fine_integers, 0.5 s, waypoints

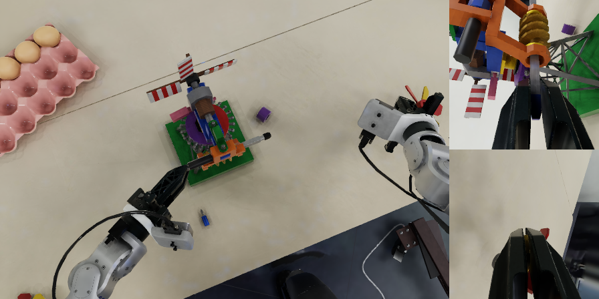R 330 -341 67, 73 -29 -62, 47 -44 77, 2. L 324 58 111, 52 -85 -11, -25 -3 -97, 8. Camera 141 53 829, 26 -9 -96, -33 -94 0
32967,-34053,6680,20885,10781,7532,221,32394,5824,11103,-8347,20253,-19382,786

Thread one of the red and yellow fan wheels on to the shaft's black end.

34716,-26731,8139,24191,9457,10785,0,32359,5818,11091,-8359,20254,-19377,0
